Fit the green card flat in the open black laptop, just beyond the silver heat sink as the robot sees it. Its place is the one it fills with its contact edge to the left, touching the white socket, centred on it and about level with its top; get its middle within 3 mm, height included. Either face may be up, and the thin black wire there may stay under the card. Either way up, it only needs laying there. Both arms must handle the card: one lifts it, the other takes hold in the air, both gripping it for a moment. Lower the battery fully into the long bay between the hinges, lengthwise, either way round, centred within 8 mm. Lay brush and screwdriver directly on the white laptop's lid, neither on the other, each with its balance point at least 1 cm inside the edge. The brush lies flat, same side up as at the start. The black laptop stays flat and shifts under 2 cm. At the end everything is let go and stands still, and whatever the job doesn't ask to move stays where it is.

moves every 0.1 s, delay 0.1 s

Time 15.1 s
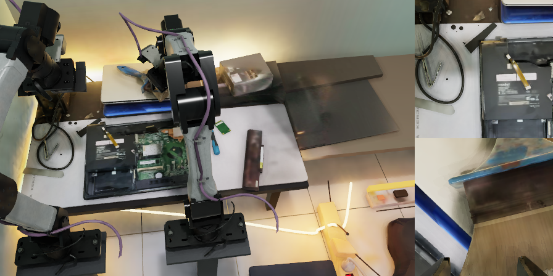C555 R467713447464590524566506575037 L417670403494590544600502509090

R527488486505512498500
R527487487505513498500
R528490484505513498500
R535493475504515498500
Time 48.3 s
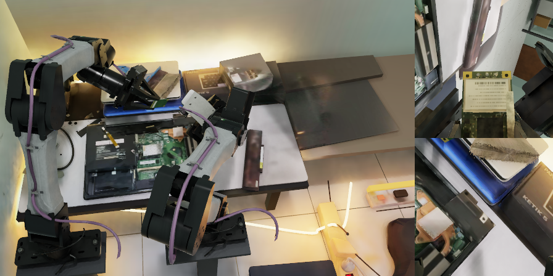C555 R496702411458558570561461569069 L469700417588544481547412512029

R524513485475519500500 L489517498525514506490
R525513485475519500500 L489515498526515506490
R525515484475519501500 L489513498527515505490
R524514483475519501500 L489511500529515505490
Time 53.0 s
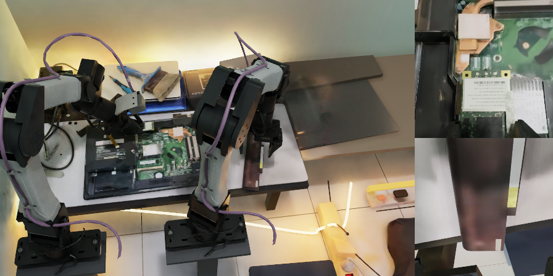C555 R535720391495596473599501487069 L456720412569572509512501401029

hold
R501515500 L500508500
R501527499 L500514500
R500534498 L500517501
R500534498 L500520499
R502528501 L499521497501500500490
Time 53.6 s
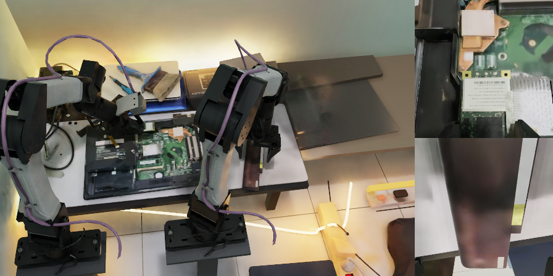C555 R535727391495596472599502487069 L456723414569572509512501401029

R502524501 L499520497
R501519500 L499517497
R501517499 L499515499
R500515499 L499514498
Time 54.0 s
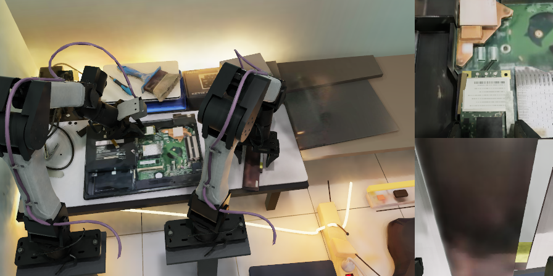C555 R535733392495596473599501487069 L456727414569571510512502401029

R500514498 L498515497
R499510496 L498512496
R499507496 L498512496
R499505496 L497512496
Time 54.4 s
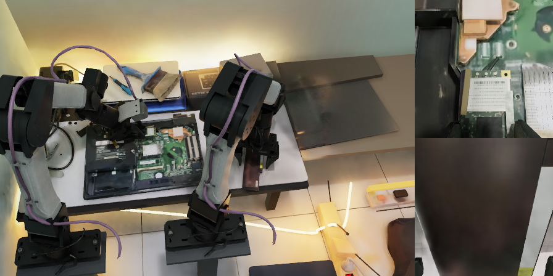C555 R535736392496596474599501487069 L456730415569571510512502401029

R498504495 L497512497
R498504495 L496512496
R498504494 L497509496
R498503495 L497507496
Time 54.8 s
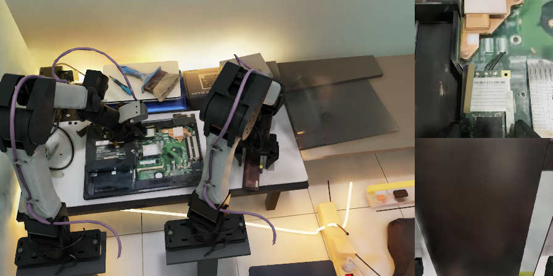C555 R535736392496596474599501487069 L456732415569571510512502401029

R499501497 L498506495
L498506495
L498506495
L498506495
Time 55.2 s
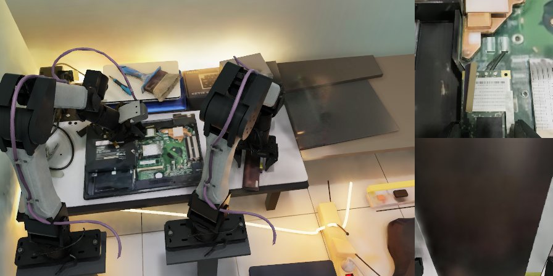C555 R535737391496596473599501487069 L456732415569571511512503401029

L498505495
L498503496
L499501498
hold
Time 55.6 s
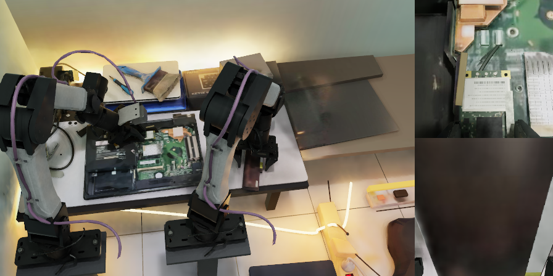C555 R535737391496596473599501487069 L455733414569572510512502401029

hold
hold
R500500500500500500460 L500500500500500500514
R500500500500500500460 L500500500500500500510
R500487500500500500460 L500499500500500500509
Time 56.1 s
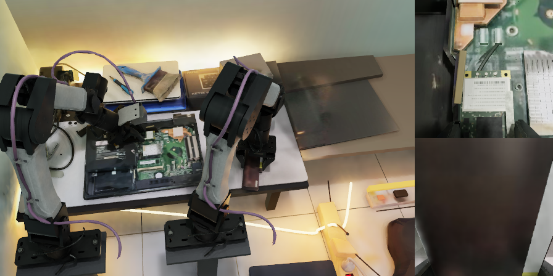C555 R535737391496596473599501487052 L455733413569572509512501401034

R500474500500500500460 L500499504
R500459500500502500460 L494489503
R500445502501504499490 L489480502
R488444509503512498490 L480468499502497499500
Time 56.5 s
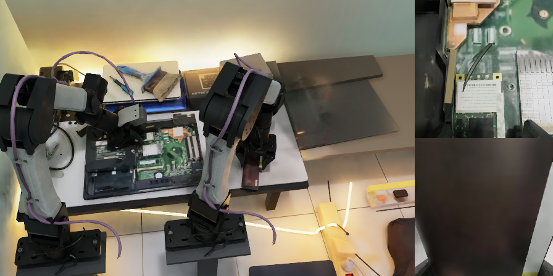C555 R535731391495596472599501487052 L455733413570571508512500401038

R472450512503520498490 L473458496502495498500
R459466512501523499490 L472453491502492497512
R451478513501524501490 L473455486501491495512
R452485516502525500490 L475460481499490493507
